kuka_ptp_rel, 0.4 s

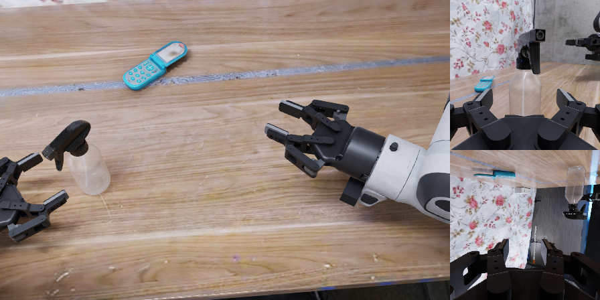R joints 4 18 -6 -147 122 97 -31, 515 -64 180, 56 83 0, -83 56 0, 44. L joints 26 39 13 -127 -89 81 121, 496 323 97, 55 -84 0, -84 -55 1, 85. Camera 88 68 789, 53 -5 -85, -10 -100 0

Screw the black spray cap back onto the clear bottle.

END
